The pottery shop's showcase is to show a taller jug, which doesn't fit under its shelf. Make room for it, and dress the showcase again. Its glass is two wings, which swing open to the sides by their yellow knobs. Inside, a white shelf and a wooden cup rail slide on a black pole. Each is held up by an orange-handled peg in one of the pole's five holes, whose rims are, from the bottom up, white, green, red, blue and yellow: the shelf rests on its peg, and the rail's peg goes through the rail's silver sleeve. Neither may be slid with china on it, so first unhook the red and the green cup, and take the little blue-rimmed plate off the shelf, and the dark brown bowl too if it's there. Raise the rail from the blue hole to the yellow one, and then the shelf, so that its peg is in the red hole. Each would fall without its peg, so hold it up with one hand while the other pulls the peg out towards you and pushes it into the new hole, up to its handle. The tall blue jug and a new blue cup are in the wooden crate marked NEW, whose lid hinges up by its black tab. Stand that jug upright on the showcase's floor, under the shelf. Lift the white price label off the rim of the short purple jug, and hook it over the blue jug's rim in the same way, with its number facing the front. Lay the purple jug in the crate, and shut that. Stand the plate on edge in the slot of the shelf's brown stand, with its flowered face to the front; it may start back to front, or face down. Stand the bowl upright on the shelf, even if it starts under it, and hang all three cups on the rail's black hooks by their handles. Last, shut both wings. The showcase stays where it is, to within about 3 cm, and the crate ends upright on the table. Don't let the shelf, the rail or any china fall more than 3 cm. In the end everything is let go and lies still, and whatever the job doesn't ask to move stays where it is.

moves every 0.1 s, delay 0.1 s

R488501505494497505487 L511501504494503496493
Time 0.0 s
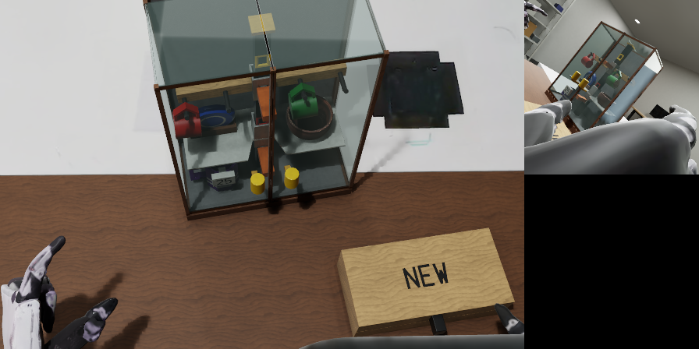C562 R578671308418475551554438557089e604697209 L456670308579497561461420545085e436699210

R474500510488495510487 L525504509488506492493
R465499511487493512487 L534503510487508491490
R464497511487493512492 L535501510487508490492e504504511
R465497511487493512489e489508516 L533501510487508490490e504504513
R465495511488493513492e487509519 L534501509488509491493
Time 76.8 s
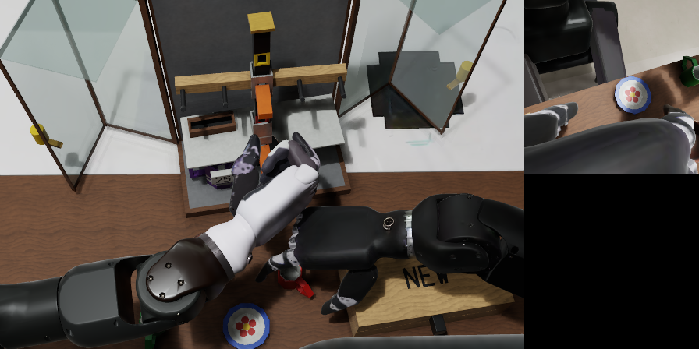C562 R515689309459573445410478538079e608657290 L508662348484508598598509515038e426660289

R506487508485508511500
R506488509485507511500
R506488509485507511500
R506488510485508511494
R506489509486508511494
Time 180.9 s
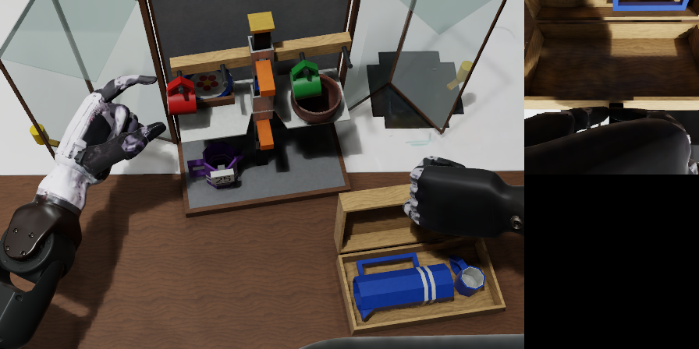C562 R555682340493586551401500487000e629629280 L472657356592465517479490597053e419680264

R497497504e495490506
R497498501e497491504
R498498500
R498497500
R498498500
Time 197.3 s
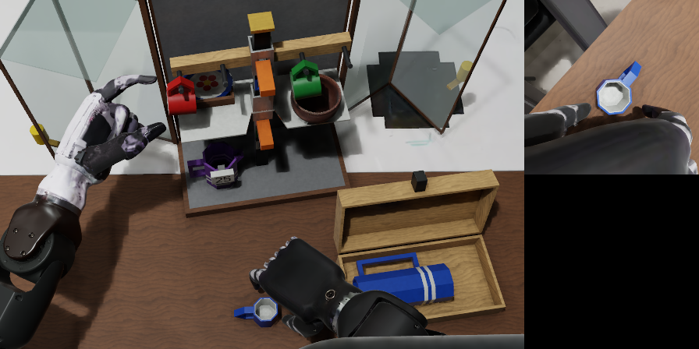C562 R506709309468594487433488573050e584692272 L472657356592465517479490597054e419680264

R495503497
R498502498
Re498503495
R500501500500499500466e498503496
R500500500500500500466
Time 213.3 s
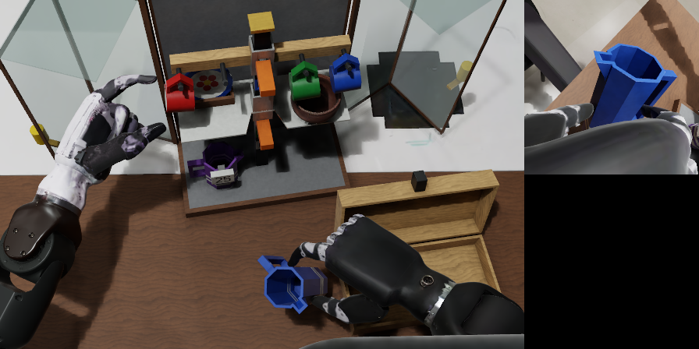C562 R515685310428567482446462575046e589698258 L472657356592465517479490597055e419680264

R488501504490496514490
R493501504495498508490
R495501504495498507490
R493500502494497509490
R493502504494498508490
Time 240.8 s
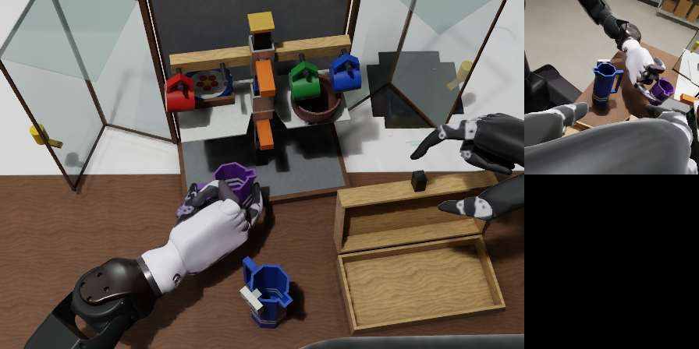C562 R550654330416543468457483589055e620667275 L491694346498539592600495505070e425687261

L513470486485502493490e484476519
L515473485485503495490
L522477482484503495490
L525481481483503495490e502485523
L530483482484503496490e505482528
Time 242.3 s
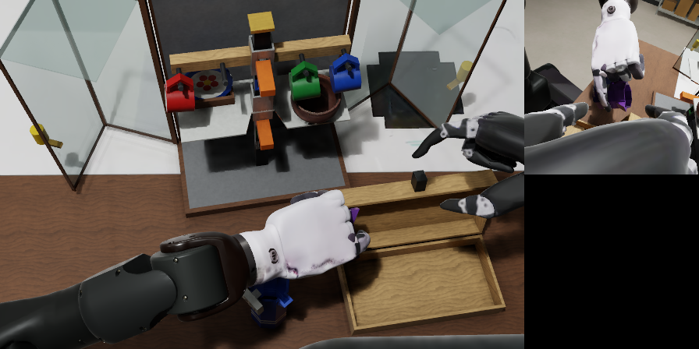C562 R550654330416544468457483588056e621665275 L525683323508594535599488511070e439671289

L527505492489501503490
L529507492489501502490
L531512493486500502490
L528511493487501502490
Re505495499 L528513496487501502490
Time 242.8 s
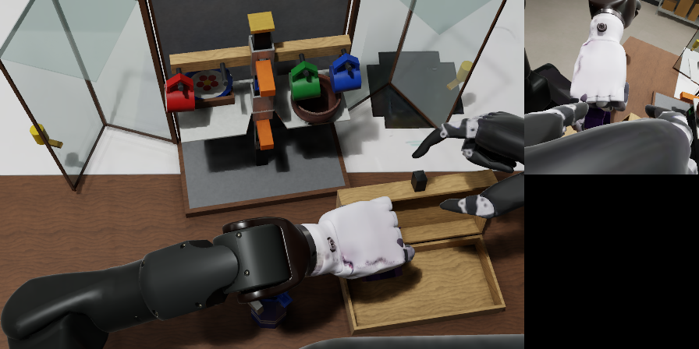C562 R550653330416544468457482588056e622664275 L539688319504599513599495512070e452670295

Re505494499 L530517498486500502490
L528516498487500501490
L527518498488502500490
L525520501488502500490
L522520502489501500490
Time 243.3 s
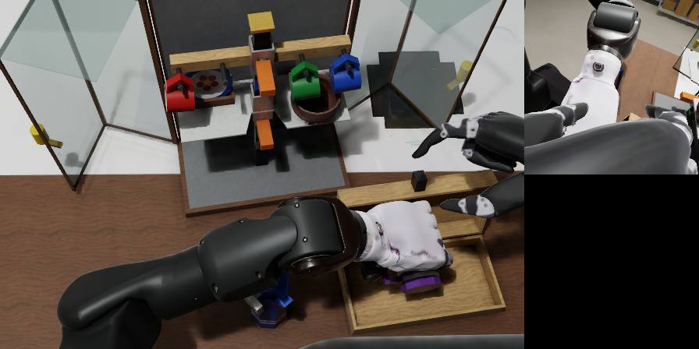C562 R550653329416544468457482588056e623663274 L552697319502599490599499512070e465670297

L514511501493501500490e512493504
L506511500497501500490e503494504
L501513502
L499515501
Re504495499 L499510500
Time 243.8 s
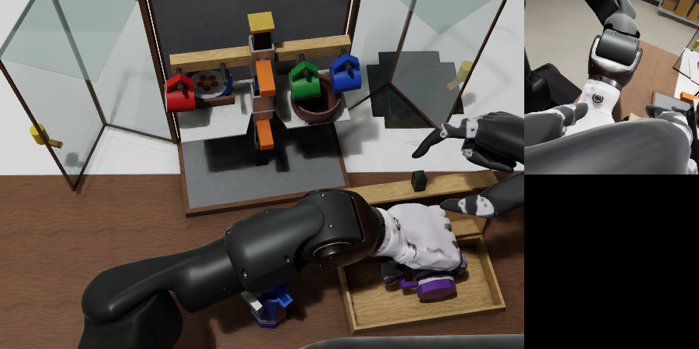C562 R550653329416544468457482588056e623663274 L556703320503599484599499511070e470669298

Re505494499 L499508499
L500508499e497495503
L500509499e497494504
L497509501
L496508503
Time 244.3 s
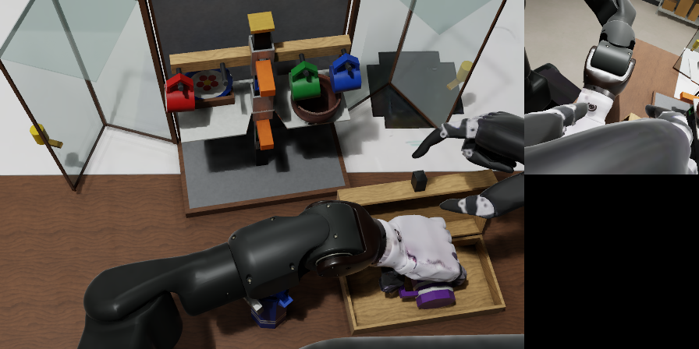C562 R550653329416544468457482588056e624662274 L557707318502599484600499509070e470669298

L497507502
L498504501
L498503501e498497502
L499501501500499500520
L497502501500499501520
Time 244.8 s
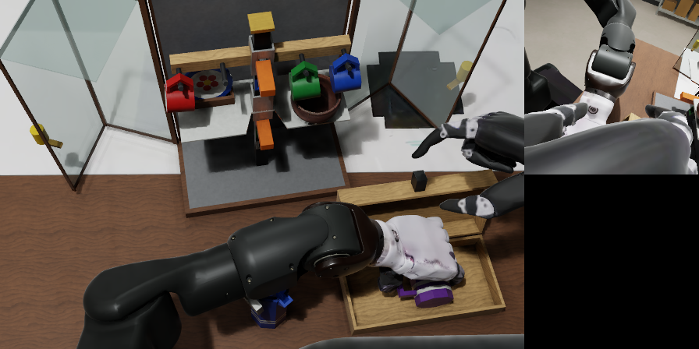C562 R550653329416544468457482588056e624662274 L557709319503599484600498510070e470669298

L497502501500500501510
L497501502
L498500501
hold
hold
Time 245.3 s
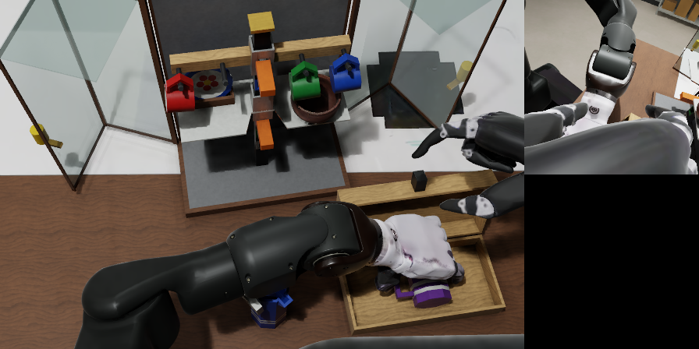C562 R550653329416544468457482588056e625660274 L556709319502599484599499510079e469668298

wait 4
R513485499 L498488496
R525470499 L496475491
R534461501 L495462495503500500500
R534460501 L495455501506499501500
R521475500 L497458513510499501483
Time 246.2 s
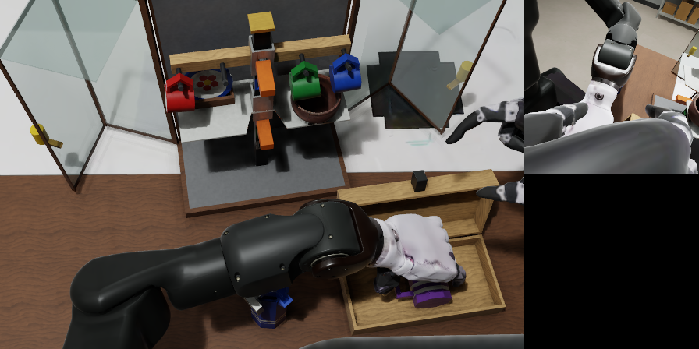C562 R560641329416543467456483588056e629654273 L553698316500599486599502511079e467664300

R509490501e507487497 L500463520513500500483
R502499499e504493498 L500475518510500500493
R501502500 L500478519508499500480
L499478523508499499480
L499476528508499499473
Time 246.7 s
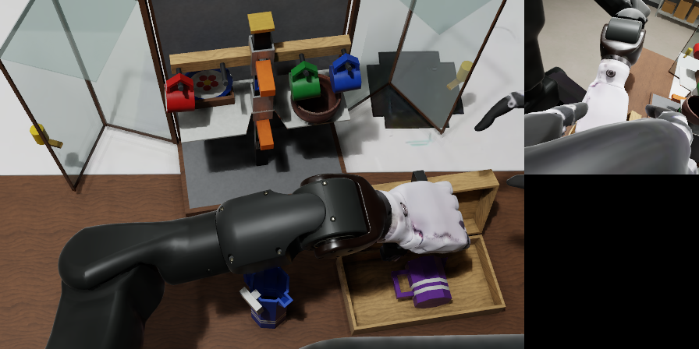C562 R562639329416544468457482588056e631649273 L553686325499600501599501511048e466655305

L497475531508499499480
L498477534508498500476
L499479536507497500484
L500485527505498500500
Re503494498 L503495527505499501496
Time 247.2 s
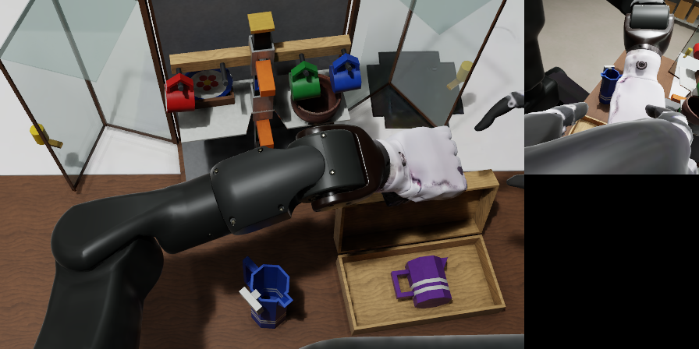C562 R562638329416544468457482588056e631649273 L552676339499599512599499514007e468647307

Re504494498 L506503532505499501495
L507506533504498501500
L507515513e511494501
L506523496502500501500e504502499
L505514480502501502500
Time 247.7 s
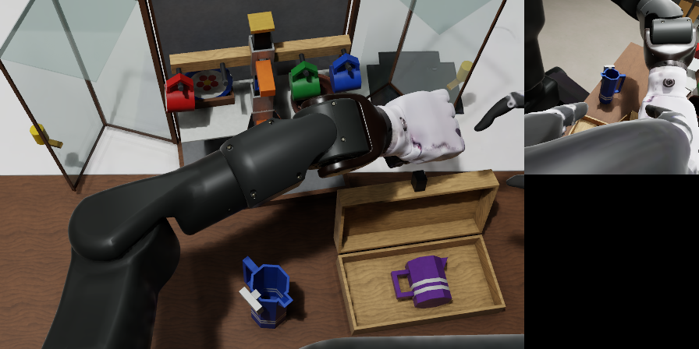C562 R562639329416544468457482588056e632648272 L554681350498598518599499516000e471644308

L505501470502501501500
L507494462503502500500
L507494460504502500500
L506497469503502500500
Re503494498 L506501468503502500500
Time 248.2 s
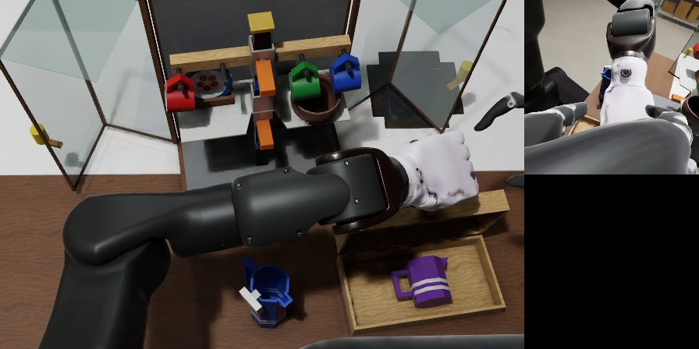C562 R562639329416544468457482588056e632648272 L556679335497597523599500516000e470647307

Re503494498 L506504465505501501500
L507505466503502500500
L508509465502502500500e509529490
L507513465504501500500e512538485
L508515465
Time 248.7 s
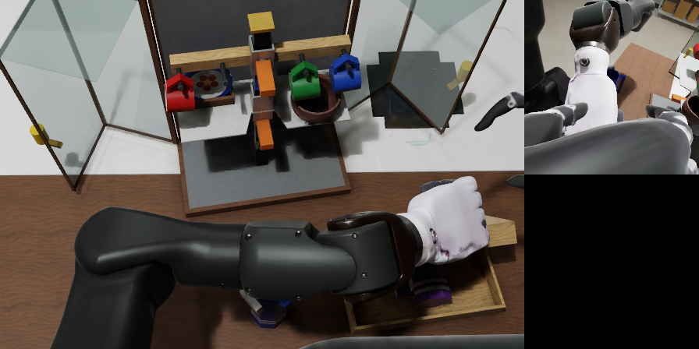C562 R562638329416544468457482588056e633647272 L557682323494594533599501517000e471654305

L508518467501502499500
L506522470504501500500e511537480
L506521471502502500500e510539477
L506524473499501500500
L504522481501500500500
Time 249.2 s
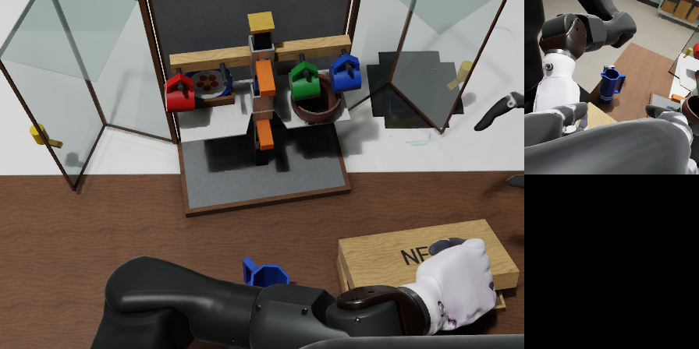C562 R562639329416544468457482588056e633646272 L559691311494592538599500516000e475669297

L504521483501501500500e504531477
Re503494498 L503518485501501500500e504531476
Re503494498 L502516487
L502511492500499499500
L502509495
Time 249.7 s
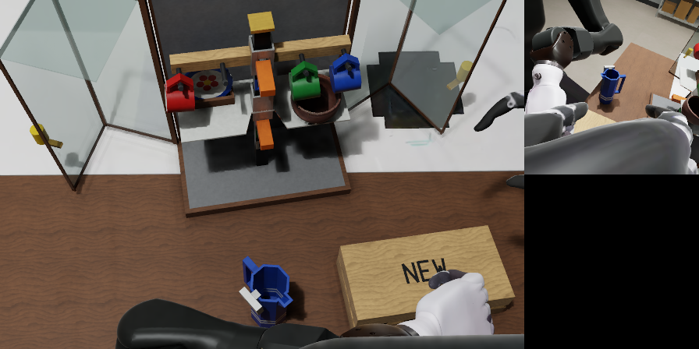C562 R562639329416544467457483588056e634645271 L560698306493591541599500516000e477679289

L502509495e502515486
L502508496501500500500e502515485
L502508495
L502507496
L502505497
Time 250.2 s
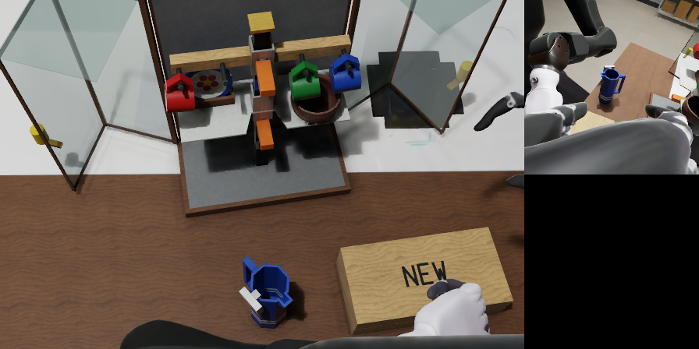C562 R562639329416544468457482588056e634645271 L560701305494590542599499516000e477683285

L501504498
L501503499e502505494
L501503499e502505494
L501504499
L501503499
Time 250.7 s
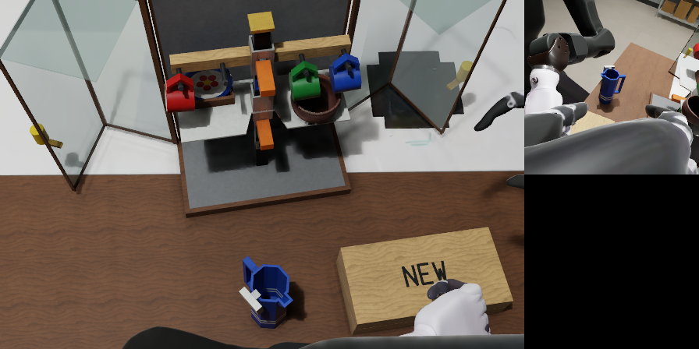C562 R562639329416544468457482588056e634645271 L560701305494590543599499516000e477684285

L501503499
L501503499
L500503499
L498487497499500500500
L495471496498500499500
L482462505493501493500
L470460516489501487500
L461469525490498488514
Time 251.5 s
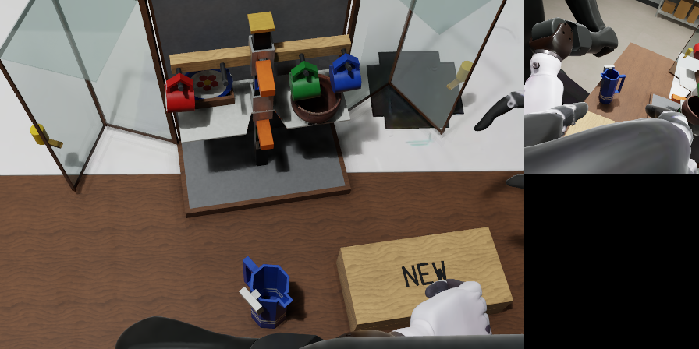C562 R562639329416544468457482588056e634645271 L555691303502595530599494513000e472682287

L462476524491497490505
L470481517492498492500
L469483517492497492500
L467484516490497490507
L473487515493497493507
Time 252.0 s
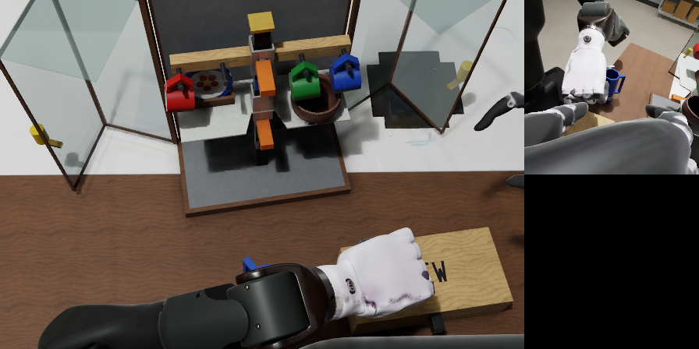C562 R562638329416544468457482588056e634645271 L540682310517598511597481518003e454679289

L471490515491496493509
L468489512487496489508
L474494513493495493500
L474497513493495494509
L473495508488497490509
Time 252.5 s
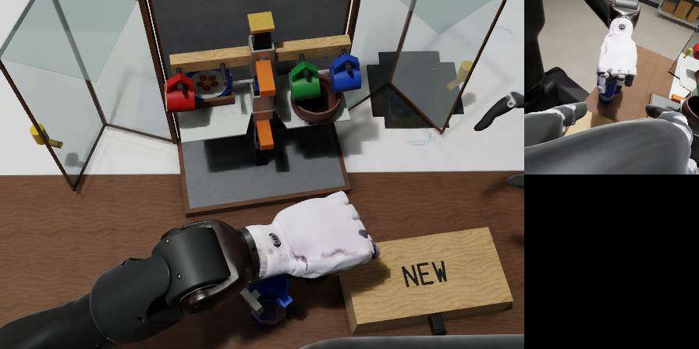C562 R562638329416544468457482588056e634645271 L529678313530595495593473525009e441678284

L466496512486494489511
L465498513486493490509
L468500510486494489511
L469501509486494489509
L470503507486493489510e478503480
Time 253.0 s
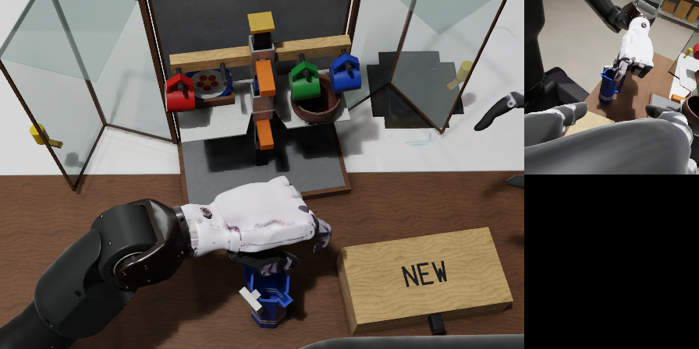C562 R562638329416544468457482588056e634645271 L515676317549583474584463540023e431679277

L471503506486493489508e480503480
L472504505486494489510
L474504504486493489508
L476506503486493489510
L477506502486493489508
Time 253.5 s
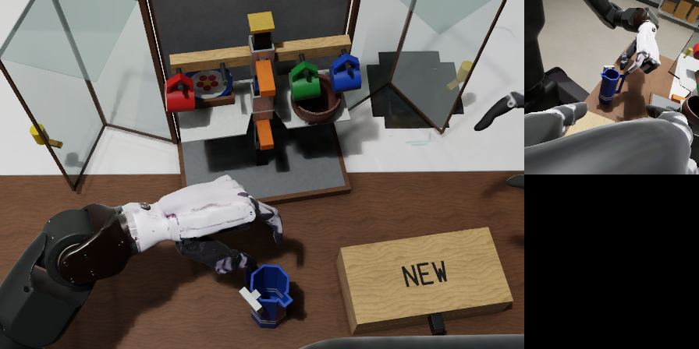C562 R562638329416544468457482588056e634645271 L503677318567562460571460558034e424682268

L479507501486493489510
L481507500486493489509
L482509500485492490510
L484509499485492490508
L486510498485492490510
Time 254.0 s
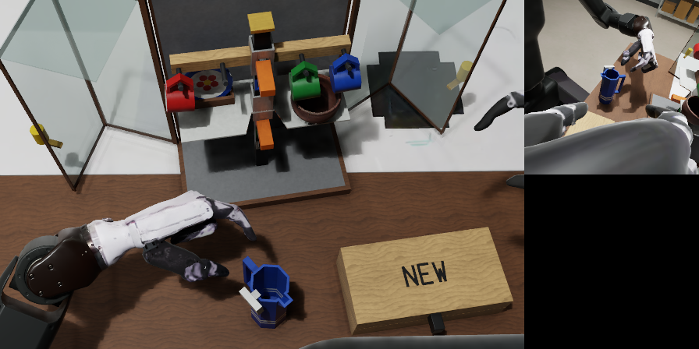C562 R562638329416544468457482588056e634645271 L495679318582536455557465575046e422686258

L488511498485492490508
L491512497485492490508
L493513497485492490506
L498514495485492490505
L500515495485491490500
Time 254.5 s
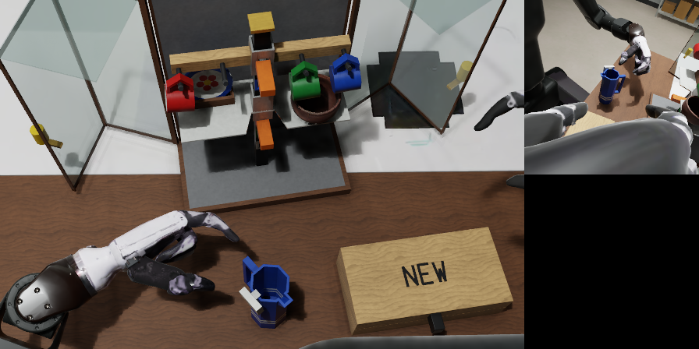C562 R562638329416544468457482588056e634645271 L491685317591510460541479589055e423691249

L506517493485491490500
L510517493486492491500
L508510494491495494500
L508507495495496496500
L508506496496496497500
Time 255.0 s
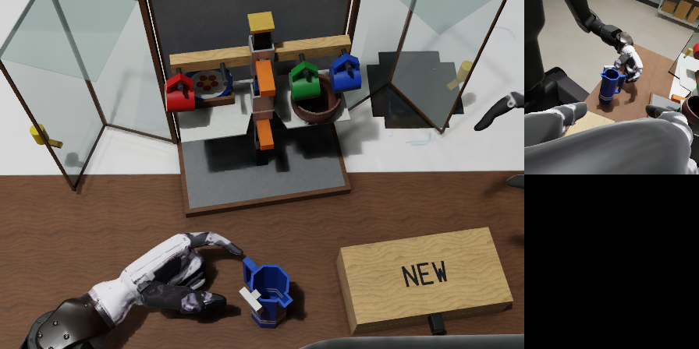C562 R562638329416544468457482588056e634645271 L494692316595491471528493596055e429696241

L509506496496497497500
L507505497497498497500
L507504498497498498500
L506504498497498498500e501501496
L506504498497498498500e500500496
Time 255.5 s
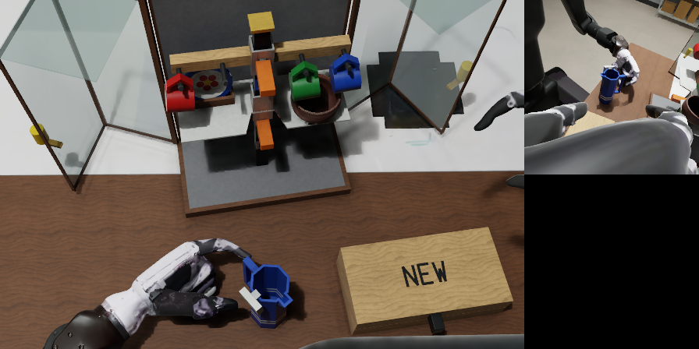C562 R562638329416544468457482588056e634645271 L497695315596485477523499597055e432699238

L506504497498498499500
L503501498
L501500498
hold
hold
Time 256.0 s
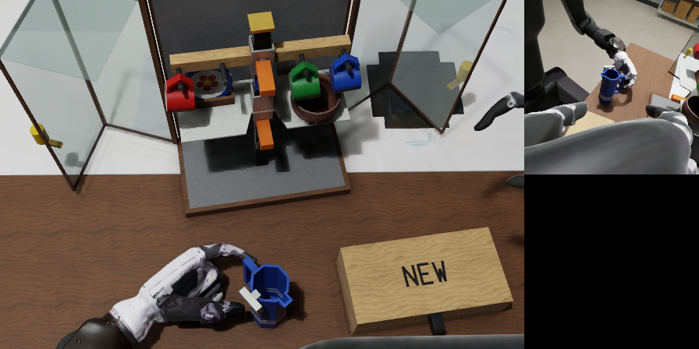C562 R562638329416544468457482588056e634645271 L498696314596484478522501598055e432699237

L501498500
L501498500
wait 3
L506500498
L511501495
L513501494
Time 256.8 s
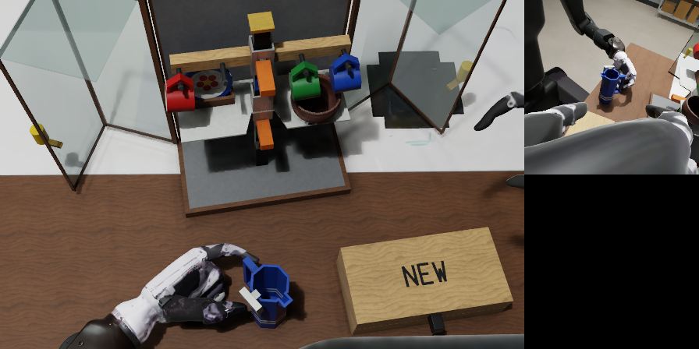C562 R562638329416544468457482588056e634645271 L500695314596484479521500598055e433699237

L508502495
L506501497
L507501497e496498502
L508501496e496498502
L508502495
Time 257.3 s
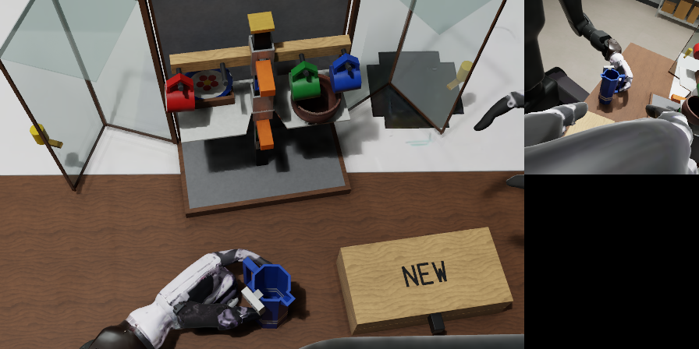C562 R562638329416544468457482588056e634645271 L505696312596483479521501598055e435700236

L506500497
L506500497
L503500498
L502500499e497498502
L501500500500500499471
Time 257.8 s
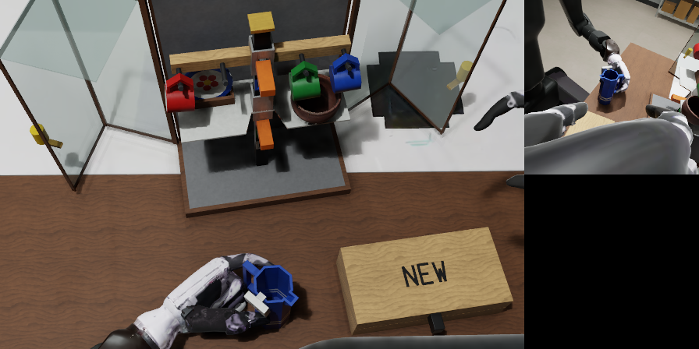C562 R562638329416544468457482588056e634645271 L506696311596483479521501598055e435700236

L501500499500501499471
L499500500500500500488
L499500500500500500488
L499500500500500500488
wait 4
L500488500
L500477500
L499477502501493500490
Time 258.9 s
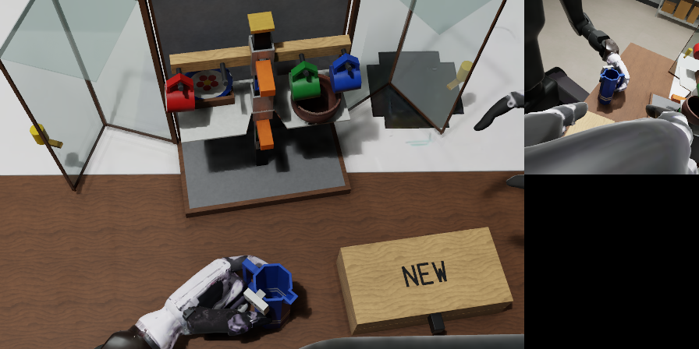C562 R562638329416544468457482588056e634645271 L507693310596482479522502598048e434700235

L497483505502485500490e501501489
L496493506501481499490e505504485
L498499506500482499490
L497501509499482499490
L496500513500481499490
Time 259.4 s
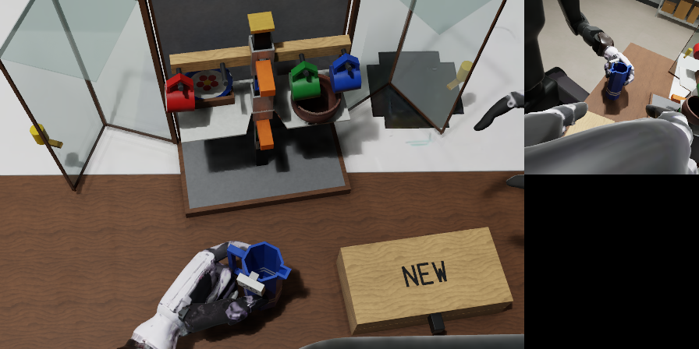C562 R562638329416544468457482588056e634645271 L504689316598483509491500600048e437701232

L494499517500481499490e517507497
L492499521500481498490e516505503
L491499525500482499490
L491499528500481499490
L489498532500481499490
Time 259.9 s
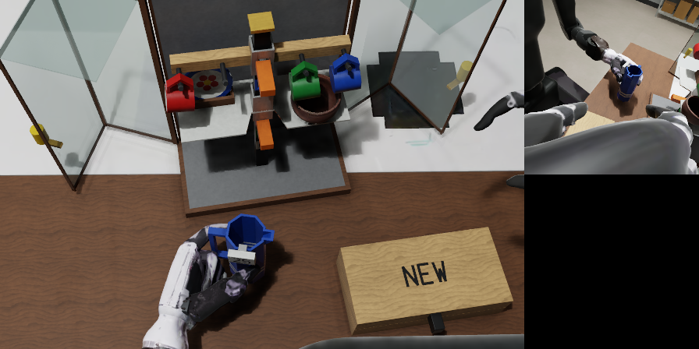C562 R562638329416544468457482588056e634645271 L498690327589483542458501591048e446704232

L487498534500482499490e518502523
L491497525500488499490e507499522
L496496524501493500490
L496497528501494500490
L495498529501496500490
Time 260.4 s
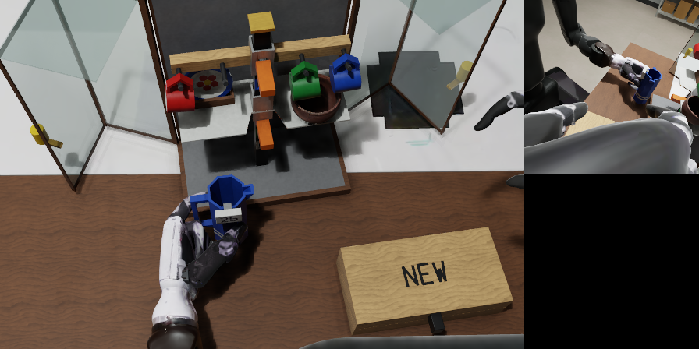C562 R562638329416544468457482588056e634645271 L493691340579484560440502580048e452705240

L496496526e495494526
L496497524e491492525
L496497523
L497498523
L497498523
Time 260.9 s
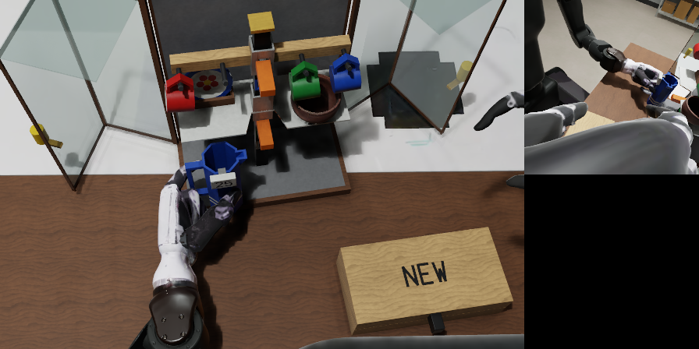C562 R562638329416544468457482588056e634645271 L491691352577483561438502579048e451702251

L498498514
L498496513e493493515
L499498513e493492516
L498498514
L499498509
